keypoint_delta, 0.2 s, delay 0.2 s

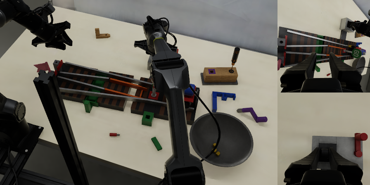R 70 893 919, 10 91 41, 97 0 -24, 20. L -255 753 823, 56 81 19, 83 -56 -6, 28. Camera 960, 0 78 63, 100 0 0

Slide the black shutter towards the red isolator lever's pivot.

R501500500513500498486500504 L500500500504498500496503500
